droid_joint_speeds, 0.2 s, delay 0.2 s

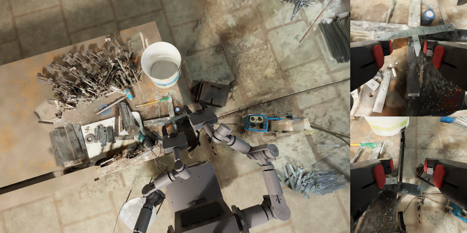R joints -14 81 26 -59 40 74 43, 742 -201 68, 62 3 -79, 4 -100 -1, 106. L joints -132 -115 161 -64 2 87 -70, 630 19 8, 58 -6 -81, -12 -99 -1, 106. Camera 576 4 1420, 9 -3 -100, -30 -96 0

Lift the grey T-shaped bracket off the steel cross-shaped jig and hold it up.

[0.00, 0.00, 0.00, 0.00, 0.00, 0.00, 0.00, 0.00, -0.04, 0.00, 0.01, 0.05, -0.04, -0.04, -0.01, 0.00]
